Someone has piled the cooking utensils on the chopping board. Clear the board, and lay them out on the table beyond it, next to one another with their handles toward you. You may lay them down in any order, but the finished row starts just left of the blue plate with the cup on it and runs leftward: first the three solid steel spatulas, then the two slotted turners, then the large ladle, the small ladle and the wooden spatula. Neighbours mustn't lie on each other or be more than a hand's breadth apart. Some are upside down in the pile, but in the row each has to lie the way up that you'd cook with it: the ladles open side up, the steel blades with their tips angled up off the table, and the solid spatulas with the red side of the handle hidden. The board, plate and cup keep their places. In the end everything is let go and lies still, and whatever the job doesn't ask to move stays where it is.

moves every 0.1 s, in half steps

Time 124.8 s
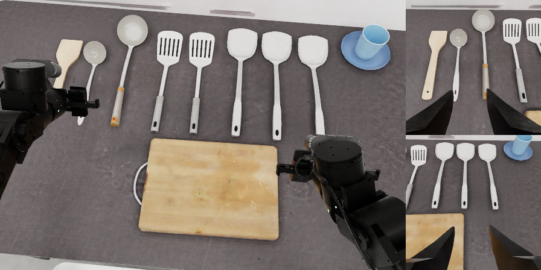C565 R558659310506568573600500492042 L433664347505570572600501492040

L502480500504504498500
L504482500
L504486500
L504488500
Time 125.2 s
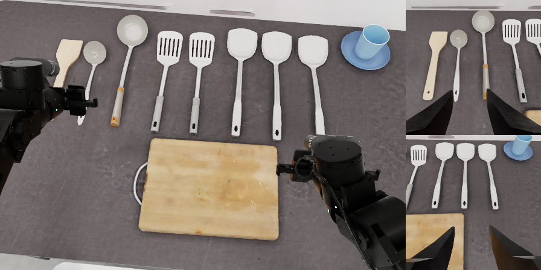C565 R558659310506568573600500492042 L432664347506570571600500492040

L504488500
L504488500
L502490500
L500494500
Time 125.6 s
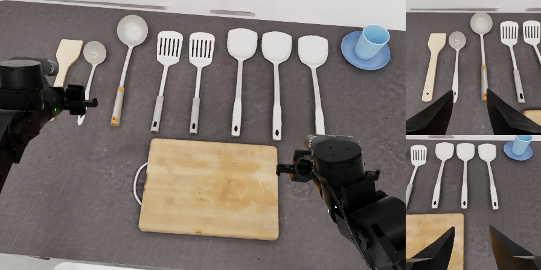C565 R558659310506568573600500492042 L433662346507569572600500491040

hold
hold
hold
hold
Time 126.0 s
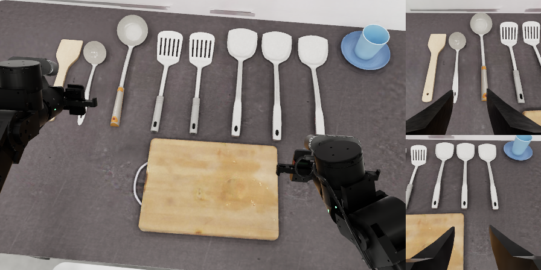C565 R558659310506568573600500492042 L433662347507569572600500491040

hold
hold
hold
hold
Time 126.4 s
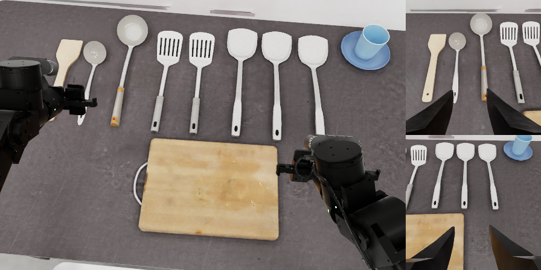C565 R558659310506568573600500492042 L433662347507569572600500491040

hold
hold
hold
hold
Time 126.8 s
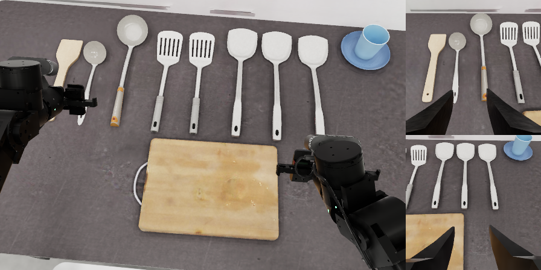C565 R558659310506568573600500492042 L433662347507569572600500491040

done
